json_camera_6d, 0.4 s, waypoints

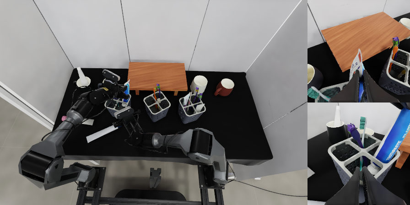R -161 37 830, -49 -55 68, 86 -44 27, 3. L -143 -75 797, 45 -29 84, 85 43 -31, 4. Camera 883, 2 -50 -87
{"right": {"position": [-0.161, 0.037, 0.830], "rotation": [-0.150, -0.713, -0.685, 0.860, -0.436, 0.265], "gripper": 0.003}, "left": {"position": [-0.143, -0.075, 0.797], "rotation": [0.271, -0.857, -0.439, 0.848, 0.428, -0.311], "gripper": 0.004}}

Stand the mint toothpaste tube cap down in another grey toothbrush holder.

{"right": {"position": [-0.160, 0.041, 0.836], "rotation": [-0.166, -0.726, -0.667, 0.860, -0.438, 0.263], "gripper": 0.003}, "left": {"position": [-0.153, -0.048, 0.825], "rotation": [0.277, -0.862, -0.425, 0.854, 0.424, -0.301], "gripper": 0.000}}
